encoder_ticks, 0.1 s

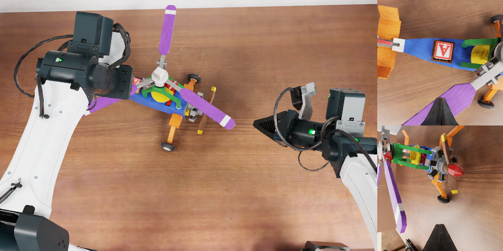R joints -5 75 42 -23 -52 26, 301 -140 173, 42 76 -49, 0 -54 -84, 0. L joints -12 95 90 -59 0 0, 390 170 222, 41 -8 -91, -20 -98 0, 0. Camera 24 20 904, 36 0 -93, -3 -100 -1
1989,2896,2529,1792,1452,2347,0,1916,3129,3070,1372,2044,2052,0

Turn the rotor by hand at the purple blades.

1989,2896,2529,1792,1452,2347,0,1930,3185,3096,1400,2043,2053,0
